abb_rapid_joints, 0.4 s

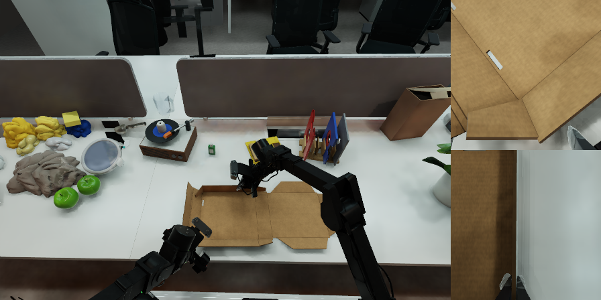R joints 29 142 117 -49 -31 -56, 427 43 39, -3 59 -81, 100 2 -2, 3. L joints -33 50 16 -18 -11 14, 207 204 36, 56 -17 -81, -60 -76 -25, 81. Camera -66 76 819, 66 3 -75, 2 -100 -2
T_ROB_R: MoveAbsJ [29.0,141.6,117.1,-48.5,-30.6,-55.9], vmax, fine, tool0;
T_ROB_R: g_MoveTo 2.6;
T_ROB_L: MoveAbsJ [-32.6,50.1,15.5,-18.3,-10.8,14.3], vmax, fine, tool0;
T_ROB_L: g_MoveTo 81.5;

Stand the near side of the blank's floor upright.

T_ROB_R: MoveAbsJ [28.9,141.6,117.1,-48.4,-30.7,-55.7], vmax, fine, tool0;
T_ROB_R: g_MoveTo 0.0;
T_ROB_L: MoveAbsJ [-25.7,55.8,21.7,-18.2,-5.7,18.6], vmax, fine, tool0;
T_ROB_L: g_MoveTo 82.5;
